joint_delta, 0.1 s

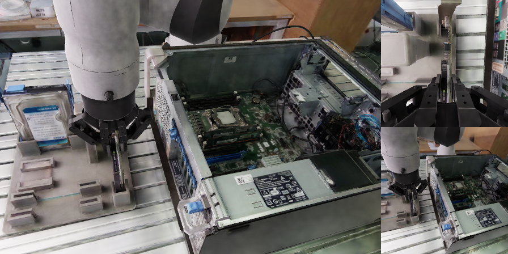R joints 21 18 -17 -131 5 144 100, 515 20 97, -6 -5 -100, -58 82 0, 14. Camera 791 213 485, -69 -15 -71, -33 94 12

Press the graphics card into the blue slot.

R527405471509454406529486
